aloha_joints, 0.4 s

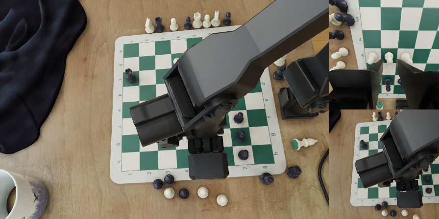R joints 19 80 43 -53 0 18, 196 66 44, 0 0 -100, 2 -100 0, 25. Camera 221 204 563, 9 -35 -93, -99 1 -10
[0.324, 1.403, 0.756, -0.923, 0.004, 0.306, 0.29]

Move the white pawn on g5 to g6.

[0.323, 1.421, 0.733, -0.884, 0.003, 0.301, 0.29]
